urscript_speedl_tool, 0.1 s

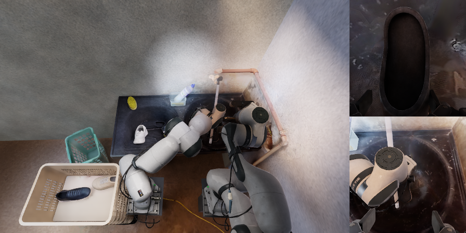R 351 897 522, 1 89 46, 100 0 -3, 89. L 310 1296 685, 1 100 10, 100 -1 4, 89. Camera 1157, 0 85 52, 100 0 0

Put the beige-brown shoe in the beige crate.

speedl(in_tool([0.000, 0.000, 0.000, 0.00, 0.00, 0.00]), a=5) # right
rq_move(0) # right
speedl(in_tool([-0.001, 0.003, -0.005, 0.00, -0.03, 0.01]), a=5) # left
rq_move(1) # left
